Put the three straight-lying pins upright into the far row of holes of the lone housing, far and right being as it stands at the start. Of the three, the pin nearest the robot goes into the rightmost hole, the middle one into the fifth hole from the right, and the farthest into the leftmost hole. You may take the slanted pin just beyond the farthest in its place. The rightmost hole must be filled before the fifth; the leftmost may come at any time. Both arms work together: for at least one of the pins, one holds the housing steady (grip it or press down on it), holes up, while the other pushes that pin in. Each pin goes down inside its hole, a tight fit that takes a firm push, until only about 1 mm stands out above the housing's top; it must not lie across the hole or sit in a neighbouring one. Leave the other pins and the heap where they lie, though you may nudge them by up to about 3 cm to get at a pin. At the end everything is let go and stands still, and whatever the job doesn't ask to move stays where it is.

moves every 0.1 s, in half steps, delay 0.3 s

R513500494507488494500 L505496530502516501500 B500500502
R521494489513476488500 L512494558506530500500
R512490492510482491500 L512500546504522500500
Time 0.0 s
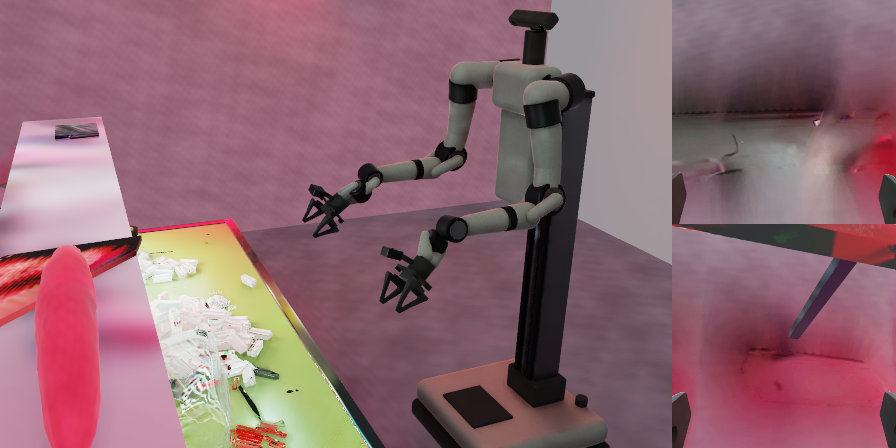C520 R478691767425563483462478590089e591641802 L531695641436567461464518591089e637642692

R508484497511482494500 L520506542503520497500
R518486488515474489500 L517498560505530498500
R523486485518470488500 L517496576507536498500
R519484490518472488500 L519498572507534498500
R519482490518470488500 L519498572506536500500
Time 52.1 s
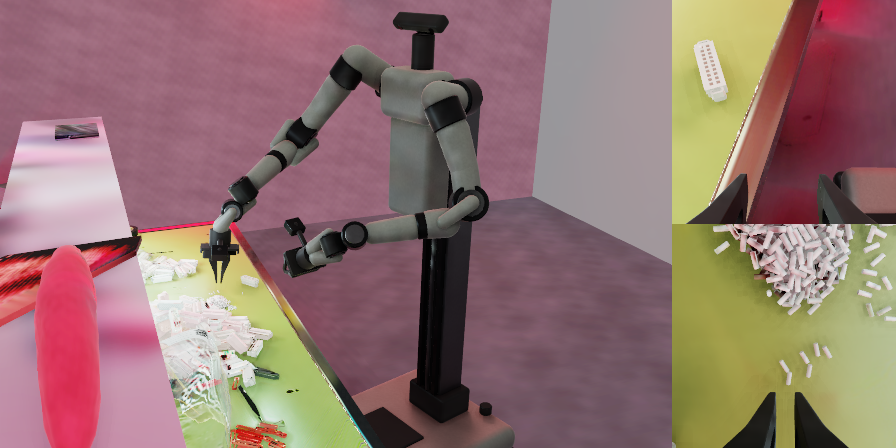C520 R420699685496599483402493484008e475612752 L468687681453558567581499558032e578633654

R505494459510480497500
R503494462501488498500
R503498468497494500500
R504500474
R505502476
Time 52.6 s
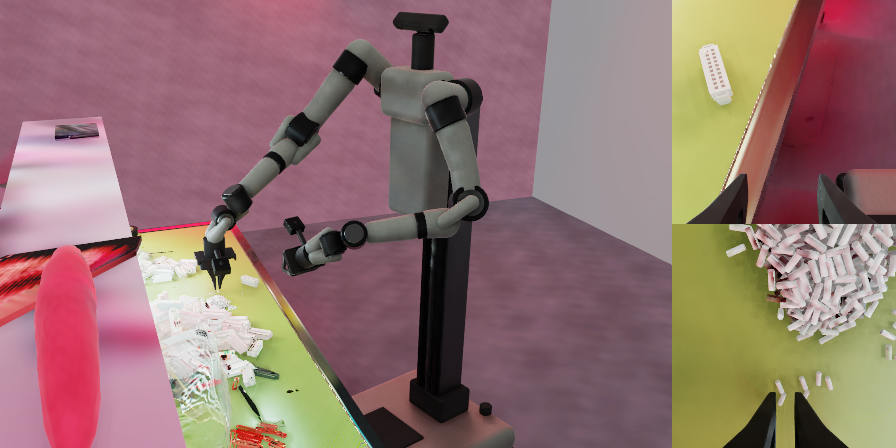C520 R419702683502600501406502466008e476606734 L467687681452558566581499559032e578633654

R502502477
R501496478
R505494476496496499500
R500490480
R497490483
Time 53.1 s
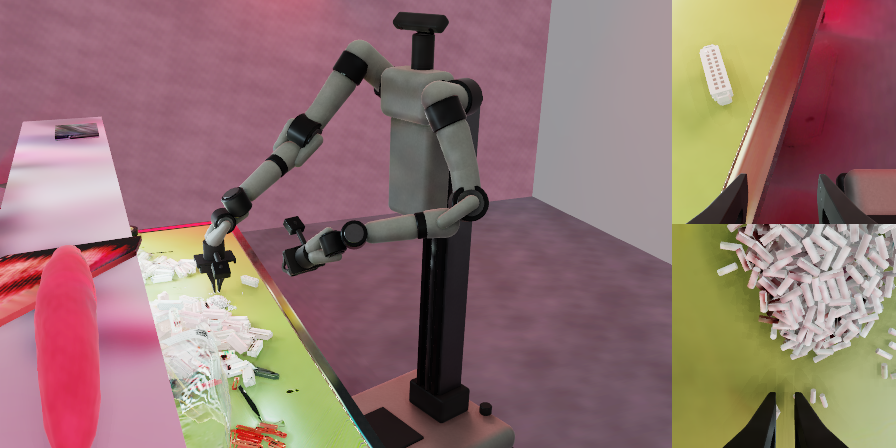C520 R419704682501600501406502466008e478606730 L467686681452558566581499559032e578633654

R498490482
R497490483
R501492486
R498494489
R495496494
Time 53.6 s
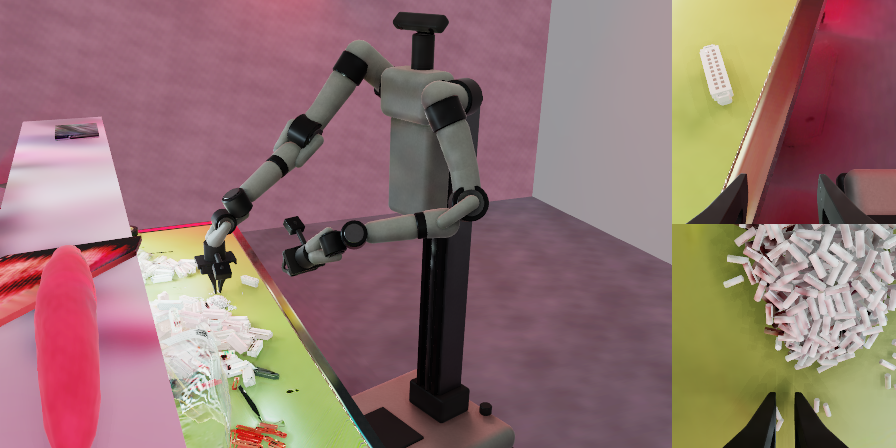C520 R420704681502600501406502465008e478606729 L467686681452558566581499559032e578633654

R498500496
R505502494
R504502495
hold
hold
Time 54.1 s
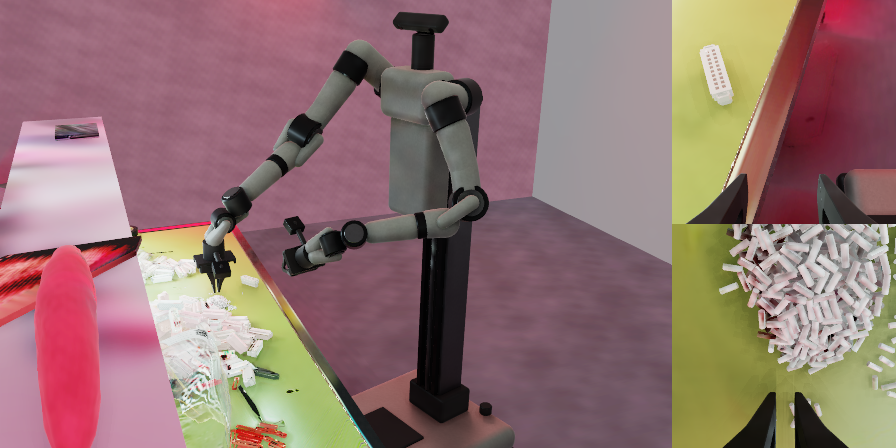C520 R420703679501600500406501465008e478606729 L467686681452558566581499559032e578633654

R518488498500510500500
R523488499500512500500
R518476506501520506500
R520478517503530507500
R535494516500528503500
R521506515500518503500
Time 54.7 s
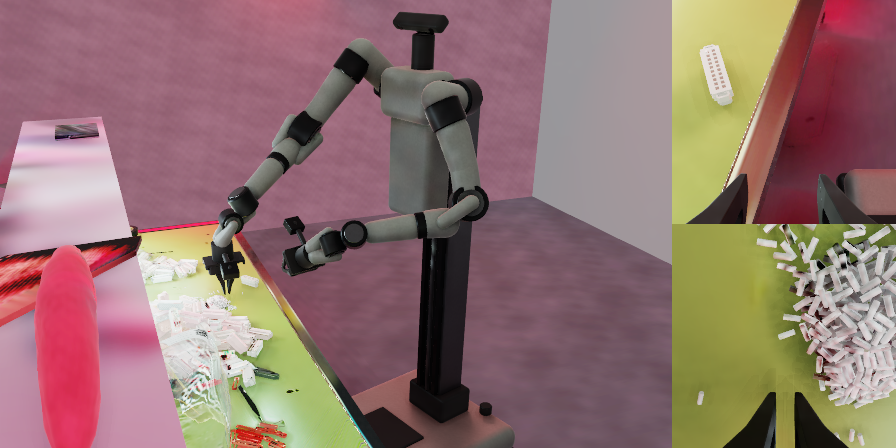C520 R427702677504600499405504469008e477604730 L467686681452558566581499559032e578633654

R518510520503516502500
R519510518503518502500
R521508508502514501500
R517508507502512501500
R510506510500510503500
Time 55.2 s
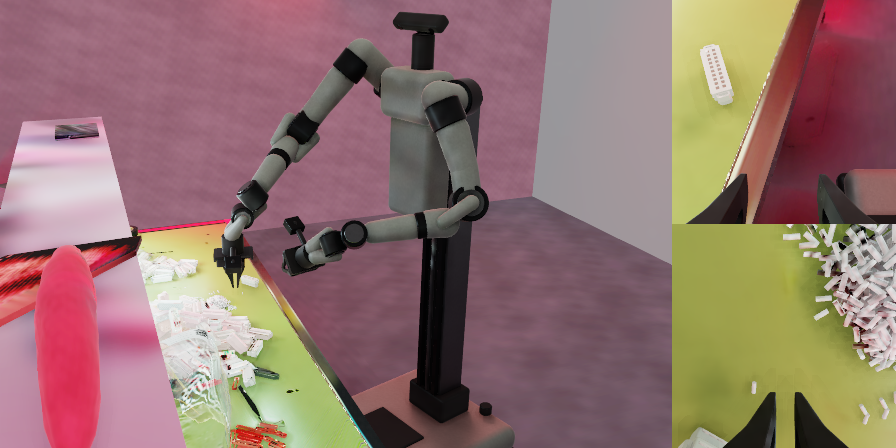C520 R433699678502600499401502488008e475606737 L467686681452558566581499559032e578633654

R504512508500506503500
R497518508
R493518507
R494514501
R496512499
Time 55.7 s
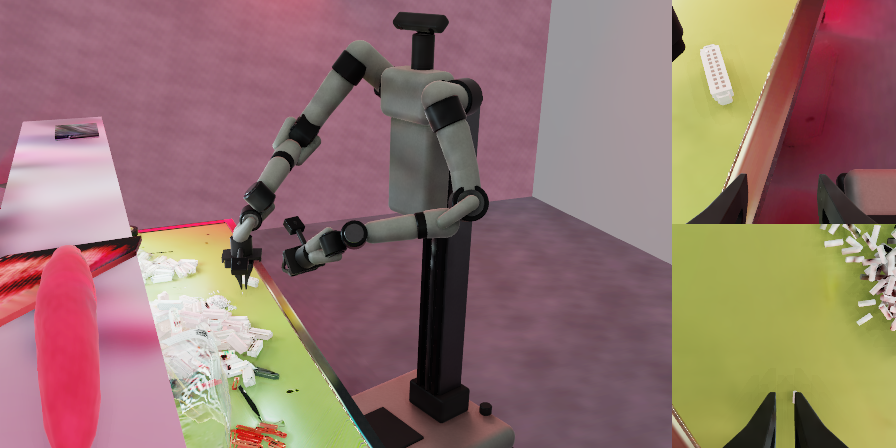C520 R438700678502600499400502495008e476608739 L467686681452558566581499559032e578633654

R495510504
R495508506
R493504507
R491504506
R493504507
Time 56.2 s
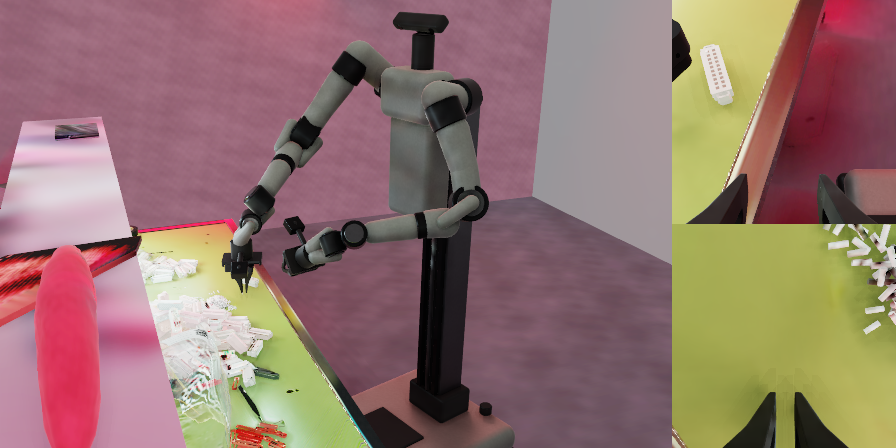C520 R438703678503600499400503495008e477609737 L467686681452558566581499559032e578633654

R493504507
R494504505
R498504503
R496502505
hold
hold
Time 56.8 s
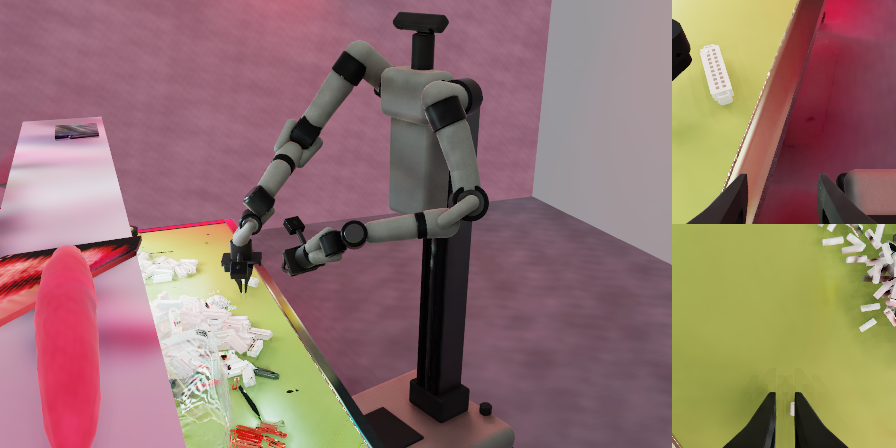C520 R438703678502600499400502496008e477609737 L467686681452558566581499559032e578633654

R500504500
R498506499
R497506500
R499506502
R498506499
R498506499
R500504500
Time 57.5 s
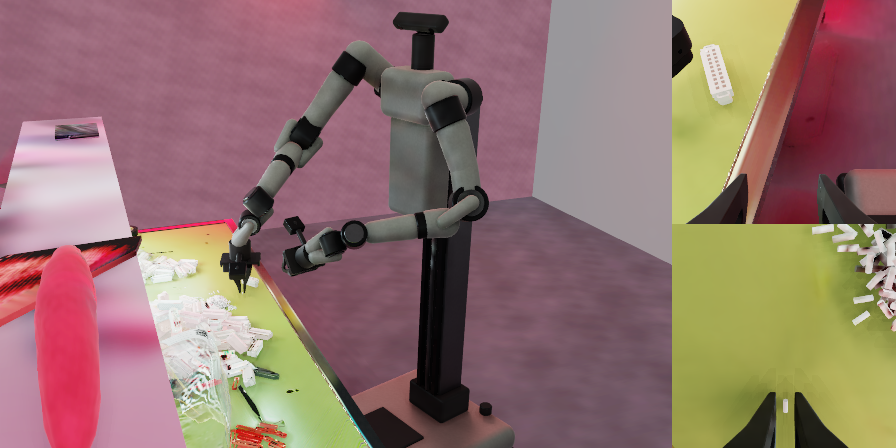C520 R437703679501600500400501496008e477609737 L467686681452558566581499559032e578633654

R501502498
R502502497
R502502497
R502502497
hold
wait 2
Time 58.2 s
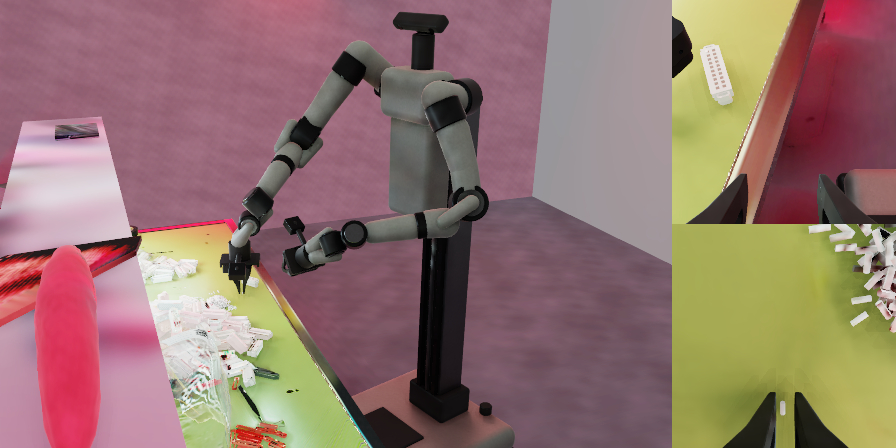C520 R436704679501600500400501496008e477609737 L467686681452558566581499559032e578633654

R500504500
R502504501
R502506501
R500506503
R500506500
R500506500
R499506502
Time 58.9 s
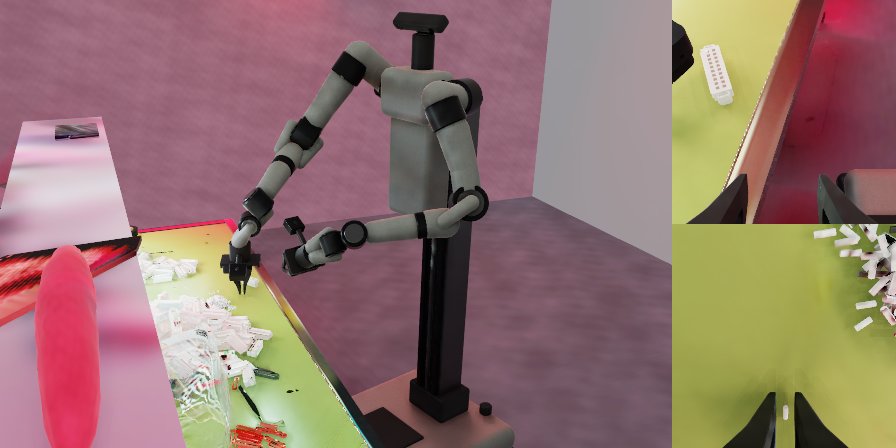C520 R437704679501600499400501496008e477609737 L467686681452558566581499559032e578633654

R500506500
R499506502
R500506500
R500504500
R497504500
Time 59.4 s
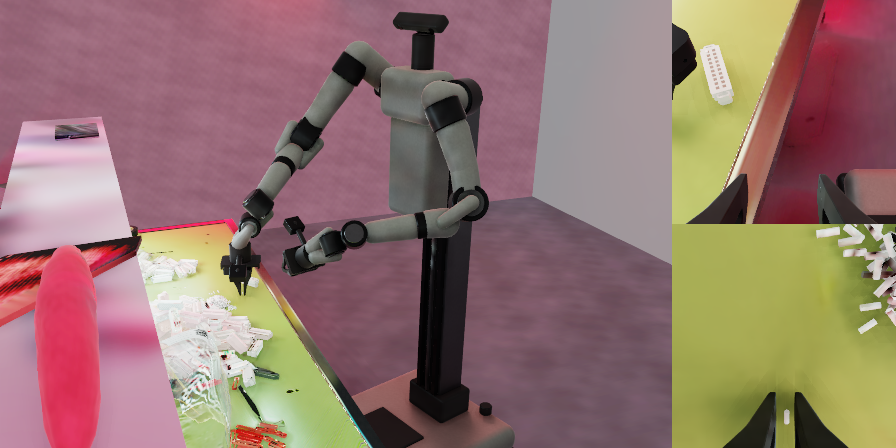C520 R437705679502600499400502496008e478610736 L467686681452558566581499559032e578633654

R497504500
R499504502
R499504502
R499504502
R499504502
R499504502
R500504500
R500504500
R498504499
R499504502
R499504502
R499504502500500500495
R500504500500500500495
R498504503
R498504503
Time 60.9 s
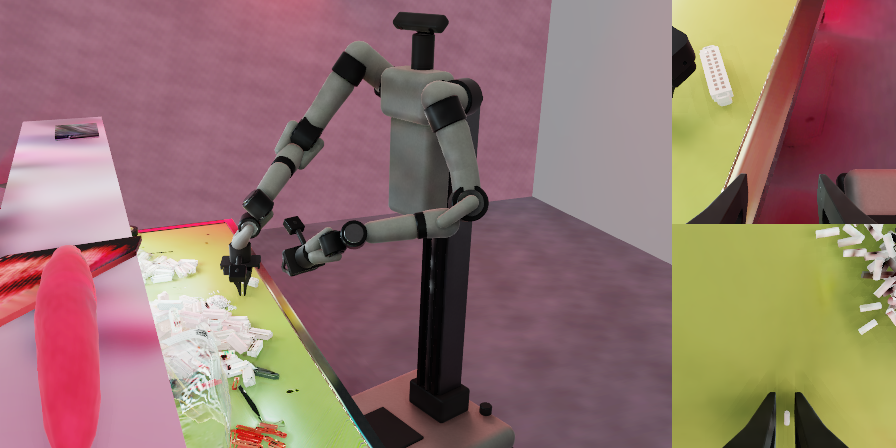C520 R437705679502600499400502496006e478610736 L467686681452558566581499559032e578633654

R498504503
R497504505
R497492505
R497478505
R496480502
R497488500
hold
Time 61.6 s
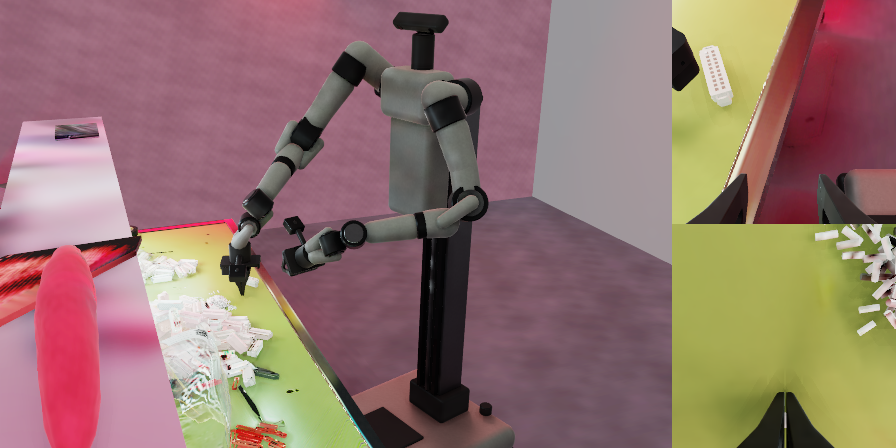C520 R437705679502600499400502496001e478610736 L467686681452558566581499559032e578633654

hold
hold
hold
hold
hold
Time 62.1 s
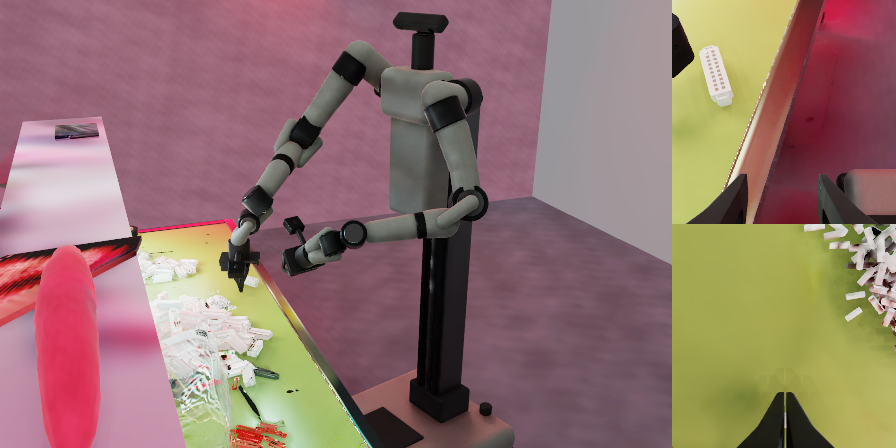C520 R436703679501600499400501496001e477609738 L467686681452558566581499559032e578633654

hold
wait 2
R502488501488504503500
R502474501475508507500
R495478514470512511500
R493488530473514510500
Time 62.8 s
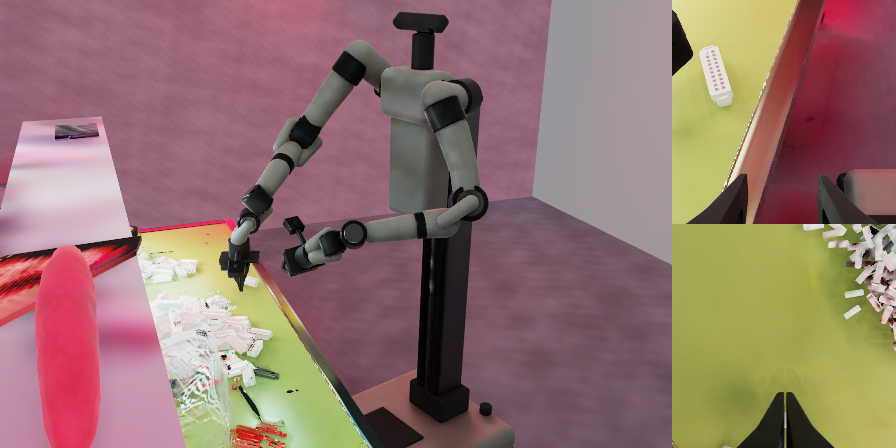C520 R437701679501600497400501497001e477610740 L467686681452558566581499559032e578633654

R499500532471514509500
R503508530469516509500
R504514532466516510500
R508518533467514508500
R507516532467514508500
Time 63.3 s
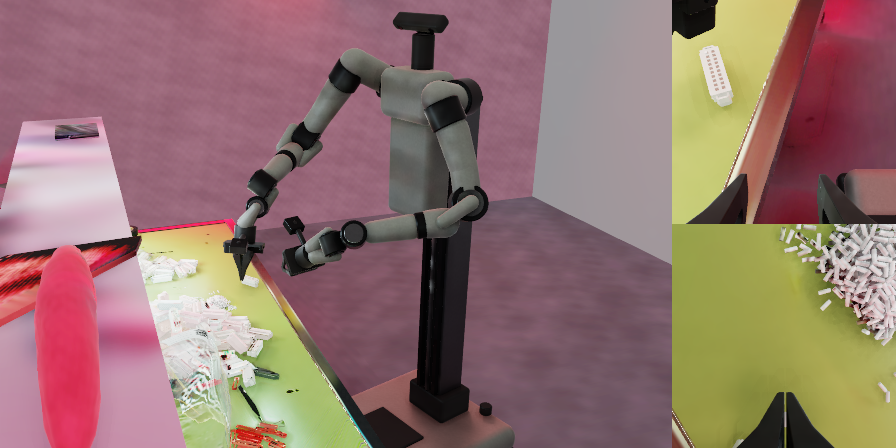C520 R437694679491595470400493507001e478618761 L467686681452558566581499559032e578633654

R505510528466514510500
R507510527466514510500
R509512529466516510500
R509512529466516510500
R507510527467514508500
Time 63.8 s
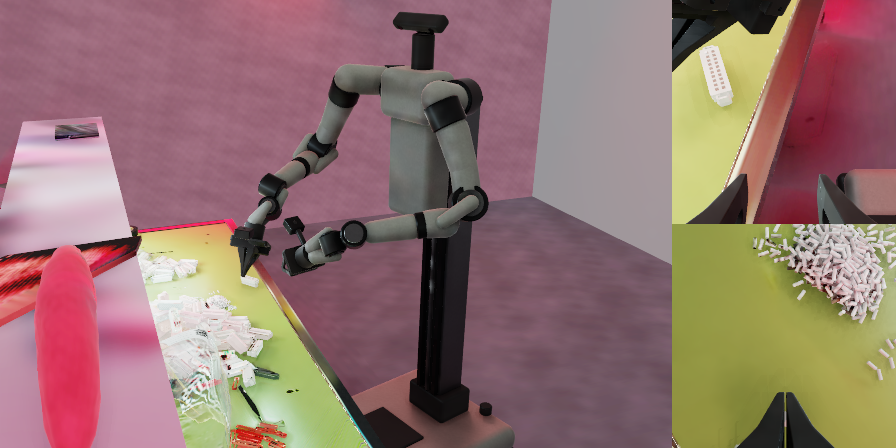C520 R437694684478579443403489522001e490629780 L467686681452558566581499559032e578633654

R506508526467514508500
R503506527466516510500
R506508526464516509500 L476516510500488500500
R505512528465516507500 L450532518502476501500
R505514521480512503500 L460528521503482502500
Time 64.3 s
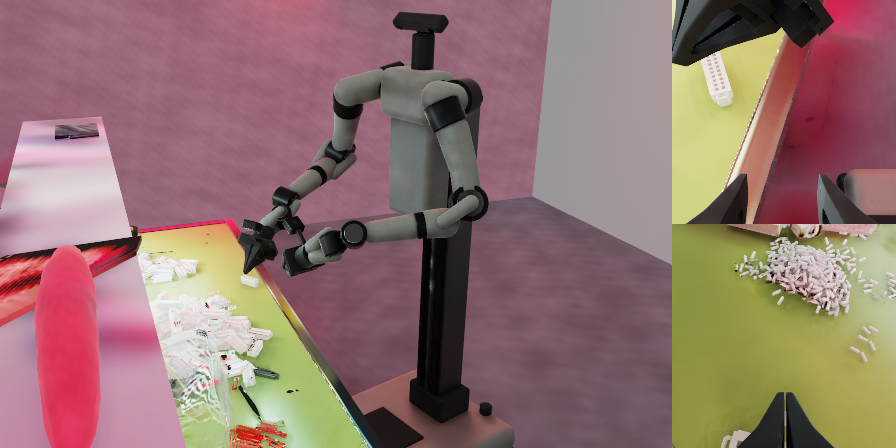C520 R438694689465556425407490536001e504635790 L467686681452558566581499559032e577633655

R502510518479512505500 L467534528506482499500
R497502518473512507500 L460536518503476500500
R500510520479512505500 L464530519504480501500
R506514516484508501500 L471524516503484502500
R501504513483508503500 L473526513502484501500
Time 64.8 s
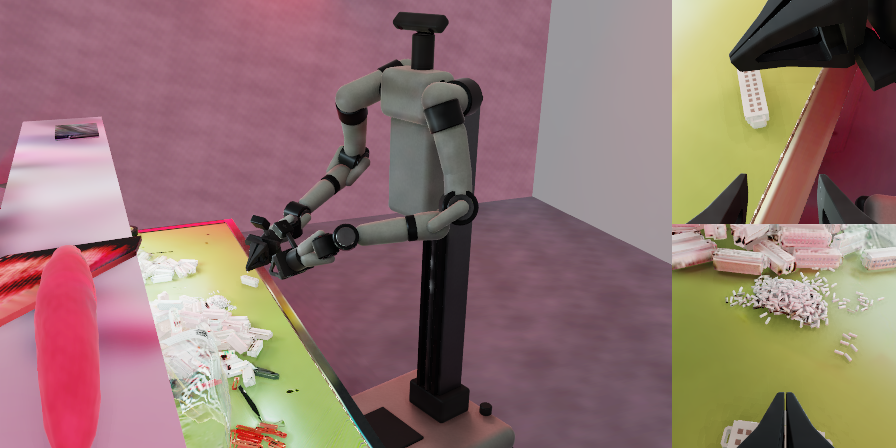C520 R438693693454532417412494547001e514640791 L457691684441556558571501571032e573637661

R498504513485508504500 L477526515503486500500
R503508510488506503500 L481518513503490500500
R503510510492504501500 L484516508502492501500
R500506510494504501500 L489514505500492500500
R499508502 L492516504
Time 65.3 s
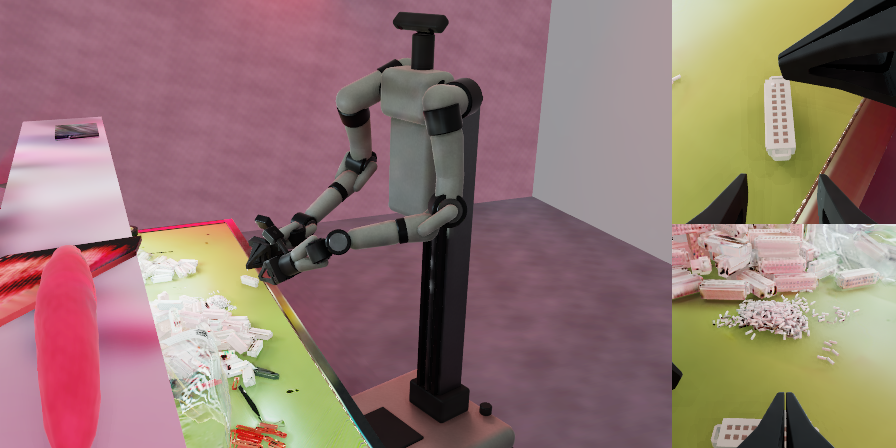C520 R438693696447518417415498553001e519643788 L449695687433554551560500580032e568641668

R500516497 L491514506
R502518494 L493514507
R499510492 L494510505
R499508492 L494510505
R502508494 L496508502
